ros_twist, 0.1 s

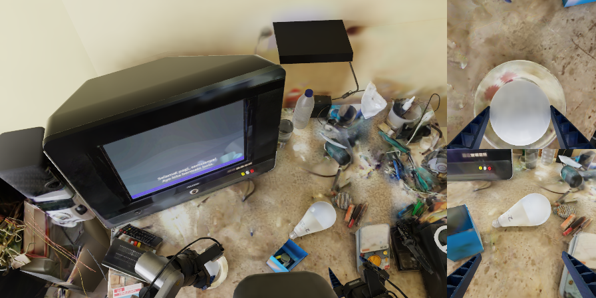R 251 -320 165, 80 20 -56, 27 -96 3, 101. L 288 111 81, 23 -41 -88, -86 -50 0, 69. Camera 59 56 1270, 49 -2 -87, -6 -100 -1

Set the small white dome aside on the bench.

right_twist: {linear: {x: 0.000, y: 0.000, z: 0.000}, angular: {x: 0.00, y: 0.00, z: 0.00}}
right_gripper: {position: 0.101}
left_twist: {linear: {x: -0.007, y: 0.010, z: -0.008}, angular: {x: 0.00, y: 0.00, z: 0.00}}
left_gripper: {position: 0.065}
